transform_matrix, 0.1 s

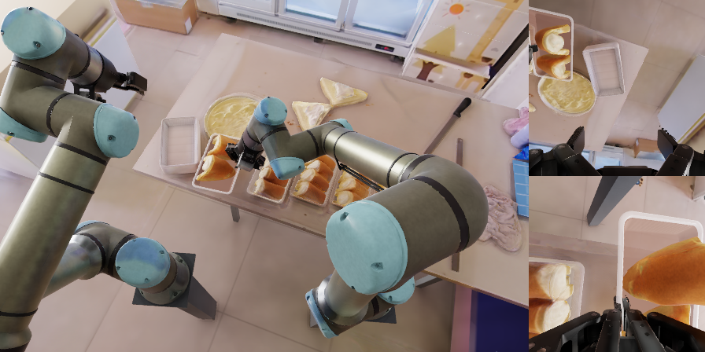R 352 106 116, 5 33 -94, 17 93 33, 4. L 365 374 422, 48 1 -88, -2 100 0, 88. Camera -173 1 1012, 48 2 -88, 7 -100 1
right matrix: -0.984 0.168 0.052 0.352 0.176 0.928 0.328 0.106 0.007 0.332 -0.943 0.116; gripper: 0.004
left matrix: -0.877 -0.016 0.481 0.365 -0.014 1.000 0.009 0.374 -0.481 0.002 -0.877 0.422; gripper: 0.088

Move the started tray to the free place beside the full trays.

right matrix: -0.984 0.168 0.051 0.354 0.175 0.928 0.327 0.107 0.007 0.331 -0.943 0.076; gripper: 0.000
